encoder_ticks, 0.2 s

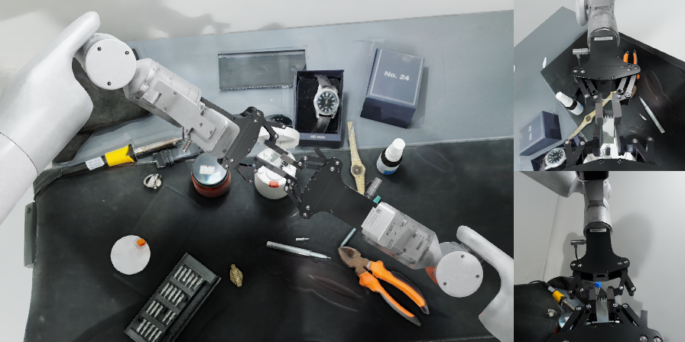R joints -2 54 -34 -117 24 -21 6, 388 -44 214, 58 80 13, 74 -59 32, 12. L joints -90 27 107 -66 -59 -29 -70, 410 -29 197, -37 -76 -53, -74 59 -33, 17. Camera 113 21 1066, 31 -3 -95, -10 -100 0
2027,2660,1659,722,2317,1814,2120,12,1022,2350,3265,1300,1382,1719,1253,17

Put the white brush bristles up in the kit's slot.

2025,2661,1659,721,2318,1813,2120,0,1022,2349,3265,1301,1381,1719,1251,59
